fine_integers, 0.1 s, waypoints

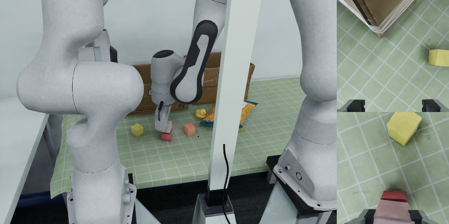R 311 79 72, 0 0 -100, 95 -31 0, 29. L 403 290 132, 1 0 -100, -73 -68 0, 58. Camera -530 207 691, 82 -14 -55, -17 -99 0
31093,7943,7156,-25420,-18441,59,2907,40317,29022,13212,-28798,12498,-82,5767

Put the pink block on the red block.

31116,8023,6427,-25418,-18465,-17,5484,40306,29071,13211,-28853,12292,16,5941
